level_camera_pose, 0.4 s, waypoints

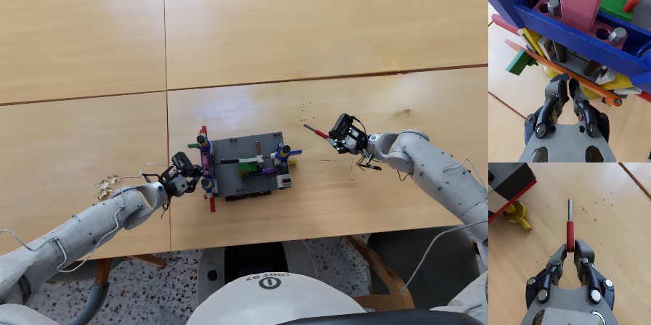R 297 836 262, -61 70 37, 54 2 84, 13. L -147 837 140, 66 57 49, 60 -2 -80, 0. Camera 909, 0 98 21, 100 0 0
R574709315439570537554502584013 L463709285566557549560498420000

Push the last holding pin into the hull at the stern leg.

R570700303427568505509502600000
